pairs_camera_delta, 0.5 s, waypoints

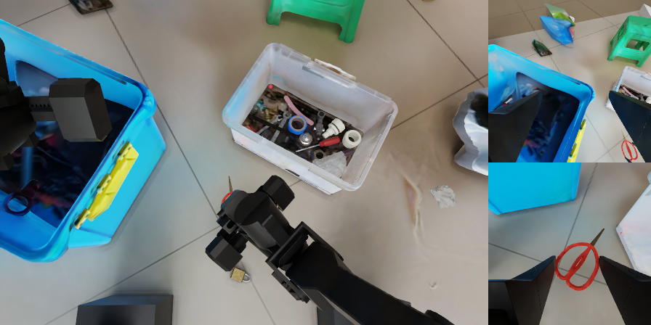R -20 93 625, -49 -23 84, 67 -71 20, 50. L -237 -90 378, -1 -55 83, 100 -1 0, 86. Camera 761, 0 -28 -96

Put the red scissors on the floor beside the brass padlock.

R: position x=-23 y=+62 z=+72 rotation rx=-0.9 ry=+0.4 rz=-0.7 grip=-41 | L: rotation rx=+0.0 ry=+0.0 rz=+0.0
